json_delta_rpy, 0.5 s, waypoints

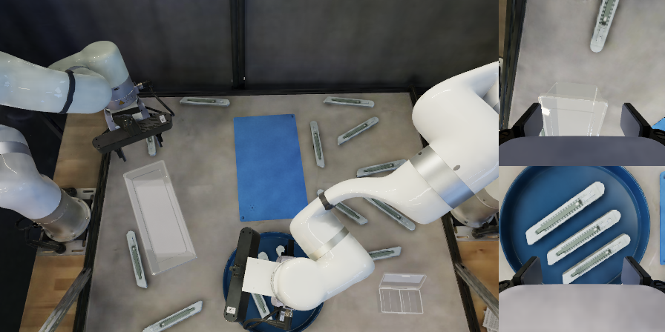R -196 -10 103, 15 3 -99, 97 -19 14, 89. L 143 330 112, -28 -7 -96, 42 -90 -6, 89. Camera -323 60 978, 43 -1 -90, -3 -100 -1

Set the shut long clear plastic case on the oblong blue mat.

{"left": {"position": {"x": 4.6, "y": 16.4, "z": -18.8}, "rotation": {"roll": -3.1, "pitch": -0.1, "yaw": -4.6}}}
